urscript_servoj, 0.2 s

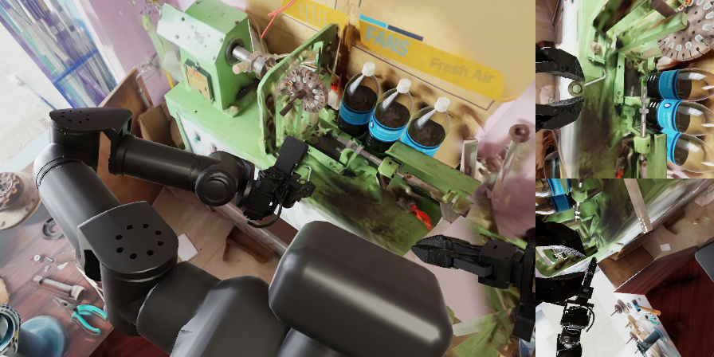R joints -19 -51 2 -127 117 -79 -44, 346 -119 362, 2 84 -54, -80 34 49, 26. L joints -69 71 -98 -137 101 7 59, 427 174 249, 69 -11 -72, -13 -99 3, 26. Camera -17 32 1067, 43 24 -87, 49 -87 0
servoj([-0.3263, -0.8883, 0.0285, -2.2084, 2.0342, -1.3753, -0.7725]) # right
rq_move(186) # right
servoj([-1.2096, 1.2467, -1.7065, -2.3870, 1.7597, 0.1288, 1.0336]) # left
rq_move(184) # left

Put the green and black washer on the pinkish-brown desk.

rq_move(185) # right
servoj([-1.1150, 1.2538, -1.6876, -2.3532, 1.7460, 0.0708, 1.0085]) # left
rq_move(213) # left
